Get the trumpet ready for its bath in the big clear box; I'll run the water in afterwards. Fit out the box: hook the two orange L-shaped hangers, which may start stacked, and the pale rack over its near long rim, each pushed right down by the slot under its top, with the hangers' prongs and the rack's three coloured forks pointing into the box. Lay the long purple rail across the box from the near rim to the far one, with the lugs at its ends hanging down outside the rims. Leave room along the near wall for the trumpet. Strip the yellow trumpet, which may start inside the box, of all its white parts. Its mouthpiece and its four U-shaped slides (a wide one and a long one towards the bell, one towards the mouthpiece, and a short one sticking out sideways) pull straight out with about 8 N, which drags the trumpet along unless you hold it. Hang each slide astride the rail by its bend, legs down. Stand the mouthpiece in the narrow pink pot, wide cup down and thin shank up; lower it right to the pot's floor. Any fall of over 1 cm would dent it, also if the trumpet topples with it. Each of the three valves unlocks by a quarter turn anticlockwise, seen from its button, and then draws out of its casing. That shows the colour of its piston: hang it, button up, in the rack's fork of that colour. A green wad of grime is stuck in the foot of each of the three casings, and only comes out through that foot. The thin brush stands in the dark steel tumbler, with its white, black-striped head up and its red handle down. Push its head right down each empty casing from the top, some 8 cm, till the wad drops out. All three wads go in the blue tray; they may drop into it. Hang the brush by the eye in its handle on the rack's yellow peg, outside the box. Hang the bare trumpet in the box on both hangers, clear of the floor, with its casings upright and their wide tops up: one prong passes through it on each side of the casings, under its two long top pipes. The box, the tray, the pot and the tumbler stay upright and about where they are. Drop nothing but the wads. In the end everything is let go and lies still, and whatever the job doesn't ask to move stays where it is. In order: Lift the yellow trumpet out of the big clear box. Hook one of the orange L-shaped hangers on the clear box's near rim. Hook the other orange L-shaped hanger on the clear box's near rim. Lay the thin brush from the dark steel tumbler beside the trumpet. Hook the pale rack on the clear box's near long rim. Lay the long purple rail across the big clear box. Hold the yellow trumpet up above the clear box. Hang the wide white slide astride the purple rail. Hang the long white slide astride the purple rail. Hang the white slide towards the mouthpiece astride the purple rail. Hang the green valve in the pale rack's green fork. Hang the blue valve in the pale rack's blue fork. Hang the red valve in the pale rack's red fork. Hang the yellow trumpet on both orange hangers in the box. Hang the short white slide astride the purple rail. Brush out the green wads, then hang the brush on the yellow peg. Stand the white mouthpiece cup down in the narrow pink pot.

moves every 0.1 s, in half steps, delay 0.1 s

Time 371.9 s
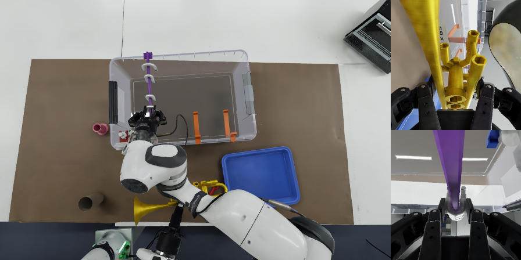C583 R459679295496565576400501493035e562616185 L492672211529537588512407535057e426619073

R493502500
R494502501
R494502501
R494502501
R494502501
R497502501
hold
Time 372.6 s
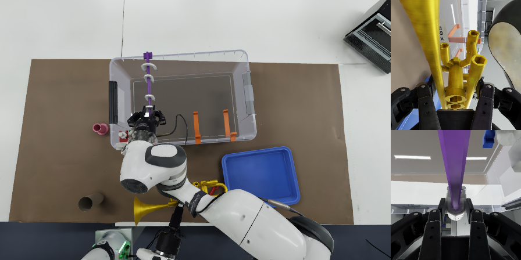C583 R458679295495564576400500493035e562616185 L492672211529537588512407535057e426619073

hold
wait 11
L471506505492494497490
L443512511485488493490
L419520515479484491490
L400532514470482490490
